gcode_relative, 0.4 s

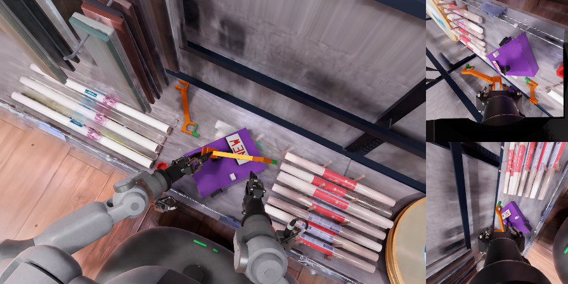R 403 -23 302, 64 33 -69, -70 -13 -71, 34. L 443 137 178, 82 -36 -45, -7 72 -69, 33. Camera 181 -19 1291, 26 13 -96, 45 -89 0

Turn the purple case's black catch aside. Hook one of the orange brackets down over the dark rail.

T1 G91 G1 X0.3 Y-0.6 Z0.7 A0.0 B0.0 C-0.1 S34.0
T2 G91 G1 X0.9 Y-34.4 Z12.9 A-1.4 B-5.1 C-6.3 S19.7
